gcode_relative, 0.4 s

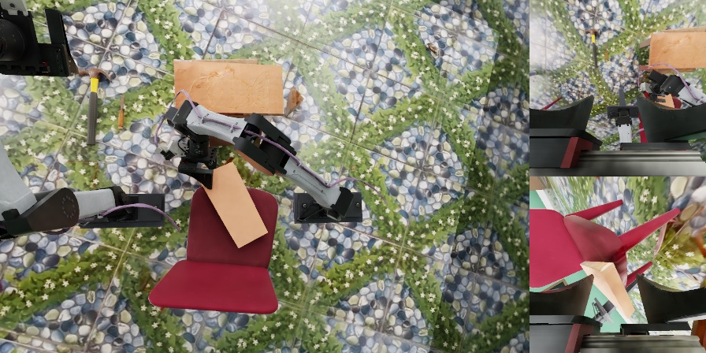R 96 73 -41, -73 7 -68, 68 -10 -73, 87. L 269 353 324, 48 1 -88, 0 -100 -1, 87. Camera 3 23 865, 11 -14 -98, -1 -99 14

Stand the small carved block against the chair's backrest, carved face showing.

T1 G91 G1 X-8.3 Y-4.6 Z-4.5 A0.4 B1.6 C-0.6 S87.0
